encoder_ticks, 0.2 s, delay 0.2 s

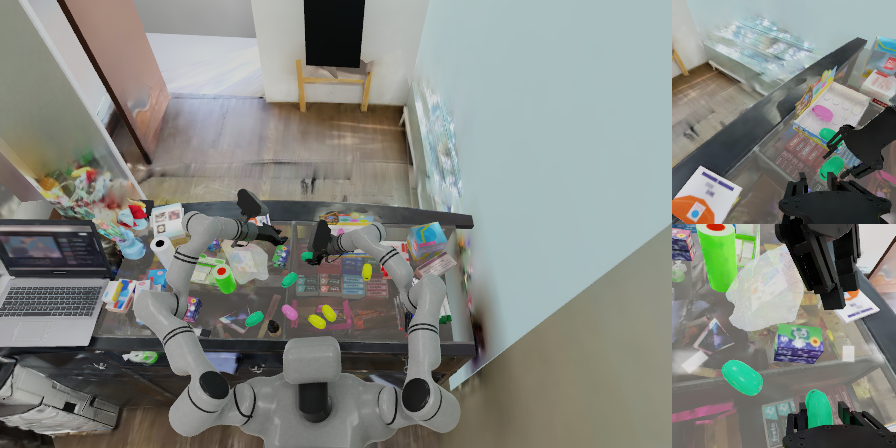R joints 77 93 -113 -46 -94 -64 131, 505 43 37, 26 54 -80, 96 -18 19, 41. L joints -59 -74 90 68 99 84 -158, 514 135 137, 42 -49 -77, -75 -66 0, 30. Camera -145 -20 1156, 57 -2 -82, 1 -100 3
2925,3107,758,1529,978,1322,3536,41,1372,1204,3068,2821,3178,3001,247,30

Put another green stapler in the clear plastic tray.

2932,3122,756,1552,976,1331,3525,41,1372,1204,3068,2821,3178,3001,247,30
